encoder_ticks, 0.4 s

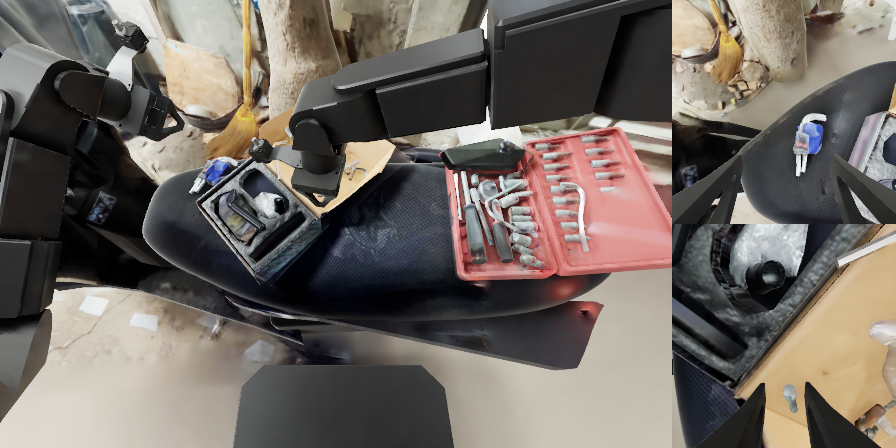R joints -81 6 111 -83 -84 0 67, 520 49 89, -1 0 -100, 98 -19 -1, 30. L joints 27 -33 -5 90 38 -19 -78, 632 325 159, 57 -17 -80, -40 -91 -9, 68. Torso joints 80. Base. Camera 219 27 512, 50 0 -87, 0 -100 1
1127,2122,3306,1101,1097,2043,2816,30,2358,1675,1988,3070,2479,1828,1164,68,80,0,0,2048

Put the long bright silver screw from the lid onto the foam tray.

1126,2114,3309,1112,1093,2048,2816,16,2358,1675,1988,3070,2479,1828,1164,70,80,0,0,2048
